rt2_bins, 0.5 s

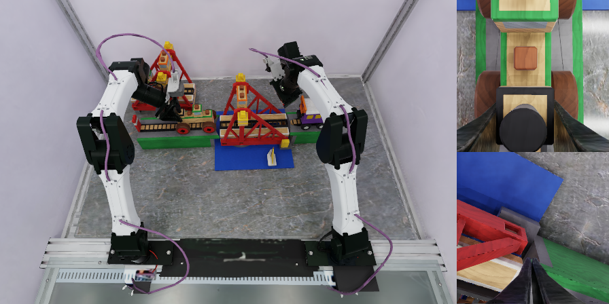R 519 -177 100, 39 10 -91, 47 -88 10, 0. L 441 203 138, 2 -78 -62, -100 -2 0, 31. Camera -110 4 850, 49 3 -87, 1 -100 -3

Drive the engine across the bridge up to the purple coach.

0 128 128 128 128 128 128 255 129 103 128 127 127 128 203
